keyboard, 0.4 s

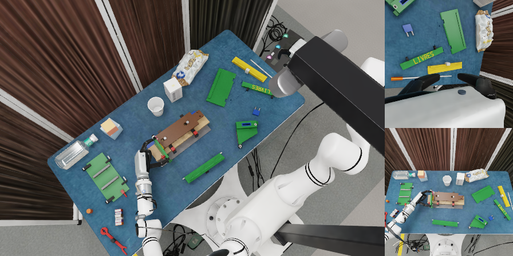R 365 924 612, -49 86 16, -67 -49 56, 29, tips -10 74 129, -9 126 135, -15 88 81, -33 87 76, -52 92 73. L -136 1077 281, 78 18 60, -61 -2 79, 94, tips -8 45 138, -9 154 146, 6 89 89, 23 90 84, 42 97 82. Camera 1201, 0 94 33, 100 0 0

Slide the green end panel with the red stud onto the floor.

R> z4 L> a5 w6 x46
